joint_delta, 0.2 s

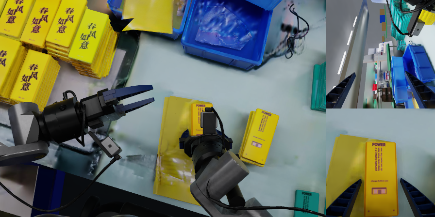R joints -18 -30 51 -110 175 -70 136, 338 -79 24, 48 14 -86, 28 -96 0, 81. L joints -19 74 -61 -117 -127 34 8, 348 82 279, 57 -82 0, 0 -1 -100, 102. Camera 175 -6 1013, 20 6 -98, 28 -96 0

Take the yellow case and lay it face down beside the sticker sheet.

R503488494447494459501507 L500500500500500500500501
